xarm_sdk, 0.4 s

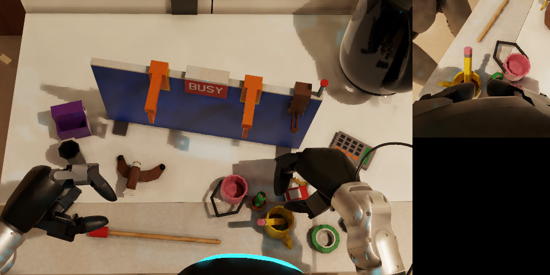R 270 -89 81, -32 54 -78, 85 53 2, 13, tips -29 74 125, -25 95 120, -56 44 54. L 198 168 185, 0 -88 -47, 90 -21 39, 23, tips 7 70 130, 3 99 133, 43 41 59. Camera 16 30 871, 40 2 -92, 10 -100 2
right.set_servo_cartesian([270.0, -89.1, 81.2, 178.4, -39.0, 123.0])
right.set_gripper_position(118)
right.move_thumb(-29.2, 74.1, 124.6)
right.move_index(-25.0, 94.7, 120.4)
right.move_middle(-56.1, 44.3, 53.9)
left.set_servo_cartesian([197.8, 167.6, 184.8, 140.0, 52.6, 43.2])
left.set_gripper_position(197)
left.move_thumb(6.7, 70.3, 130.2)
left.move_index(2.8, 99.1, 133.1)
left.move_middle(43.0, 40.9, 58.7)

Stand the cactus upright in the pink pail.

right.set_servo_cartesian([262.9, -82.8, 71.8, 177.8, -33.1, 146.5])
right.set_gripper_position(235)
right.move_thumb(-29.5, 70.8, 125.5)
right.move_index(-25.5, 96.3, 120.9)
left.set_servo_cartesian([197.7, 167.3, 185.1, 140.0, 52.6, 43.2])
left.set_gripper_position(256)
left.move_thumb(6.6, 70.8, 130.0)
left.move_index(2.7, 98.6, 132.9)
left.move_middle(43.0, 41.0, 58.7)
